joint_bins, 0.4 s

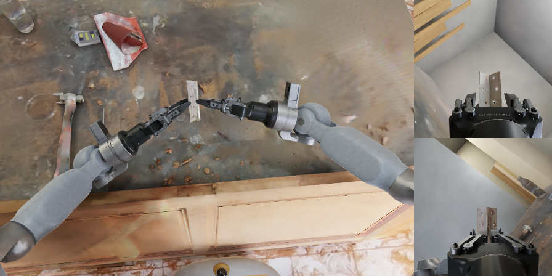R joints -28 53 -37 74 95 -14 -51, 513 36 203, 22 96 16, 62 -1 -79, 7. L joints 34 -41 41 -73 -110 1 63, 513 68 204, 38 -87 31, -62 1 79, 57. Camera 106 58 973, 37 -4 -93, -10 -100 0

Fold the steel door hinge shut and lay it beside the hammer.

128 128 128 128 128 128 128 0 128 128 128 128 128 128 128 95
